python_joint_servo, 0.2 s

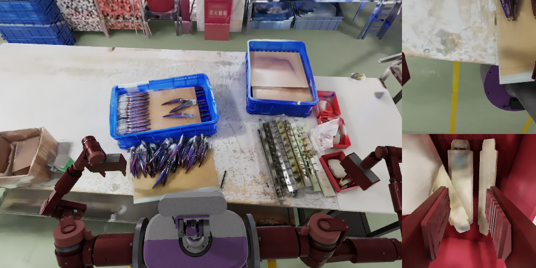R joints 160 0 -153 -81 89 97 59, 342 -771 35, 0 -1 -100, -93 -37 0, 27. L joints 38 56 -55 -115 -70 128 -59, 384 398 146, 2 -1 -100, 0 -100 1, 92. Camera -144 -26 1221, 57 0 -82, -3 -100 -2
right.servo_j([2.801, 0.002, -2.675, -1.416, 1.548, 1.694, 1.028])
right.gripper.move(0.027)
left.servo_j([0.656, 0.981, -0.960, -2.012, -1.213, 2.228, -1.030])
left.gripper.move(0.092)

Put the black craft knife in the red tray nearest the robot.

right.gripper.move(0.026)
